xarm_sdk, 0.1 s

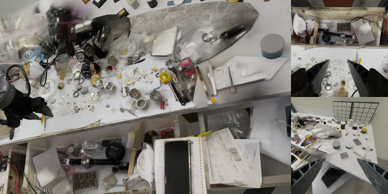R 343 -408 164, 74 29 -61, 37 -93 0, 82. L 421 389 88, -4 -2 -100, -1 100 -2, 49. Camera 90 -226 706, 42 35 -84, -5 -91 -41
right.set_servo_cartesian([343.5, -407.8, 164.4, 179.6, -52.2, 21.8])
right.set_gripper_position(845)
left.set_servo_cartesian([420.5, 388.5, 87.9, -178.8, -2.5, -179.7])
left.set_gripper_position(502)

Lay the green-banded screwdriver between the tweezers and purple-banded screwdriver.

left.set_servo_cartesian([423.6, 442.7, 78.5, -179.7, -2.9, -178.9])
left.set_gripper_position(517)
